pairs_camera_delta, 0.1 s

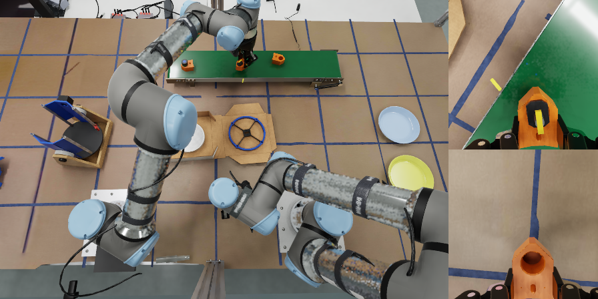R -3 197 910, -1 31 95, 12 95 -30, 39. L 83 -381 1040, -1 31 95, -59 -77 25, 39. Camera 987, 1 -31 -95

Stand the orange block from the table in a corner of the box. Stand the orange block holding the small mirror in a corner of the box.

R: position x=-8 y=-32 z=-24 rotation rx=-0.1 ry=+1.5 rz=+4.6 grip=-39 | L: position x=-36 y=+25 z=-20 rotation rx=+0.0 ry=+2.8 rz=+8.4 grip=-39
